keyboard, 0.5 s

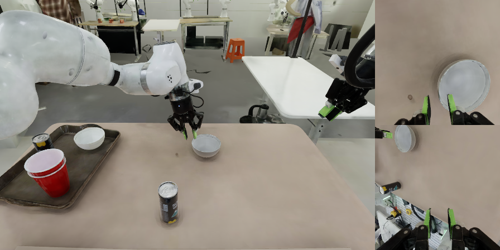R 414 317 543, -53 84 -9, 83 54 13, 30. L 14 485 663, 23 97 -4, 96 -24 -17, 28. Camera 569, 0 55 83, 100 -1 0

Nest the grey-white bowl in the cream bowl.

L> d4 f16 x1
